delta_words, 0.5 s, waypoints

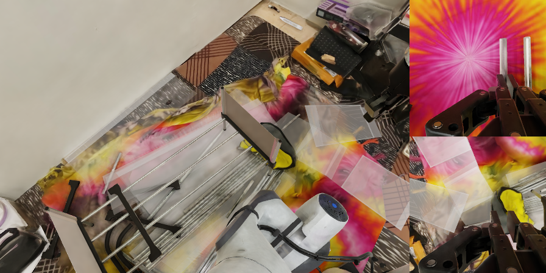R 382 509 305, 1 100 -1, -90 1 -43, 16. L 177 858 1, -25 91 -32, -74 3 67, 7. Camera 890, 0 90 44, 100 0 0

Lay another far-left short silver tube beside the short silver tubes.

R right 0 open 1 L right 3 down 12 away 11 tipaway 2 tipleft 1 close 7
